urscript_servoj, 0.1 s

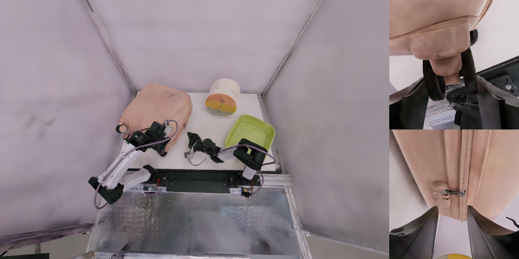R joints 59 100 32 57 -1 -91, 260 66 121, 49 85 -19, 8 17 98, 32. L joints -34 54 63 -74 -12 3, 161 242 194, 46 -6 -88, -51 -83 -21, 51. Camera -165 19 969, 49 1 -87, 2 -100 0
servoj([1.0360, 1.7453, 0.5560, 0.9936, -0.0177, -1.5843]) # right
rq_move(160) # right
servoj([-0.5924, 0.9492, 1.1052, -1.2868, -0.2114, 0.0503]) # left
rq_move(104) # left

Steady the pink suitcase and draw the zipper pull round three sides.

servoj([1.0485, 1.7244, 0.5294, 1.0139, 0.0258, -1.5669]) # right
rq_move(161) # right
servoj([-0.5889, 0.9622, 1.1179, -1.4073, -0.1651, 0.2002]) # left
rq_move(229) # left
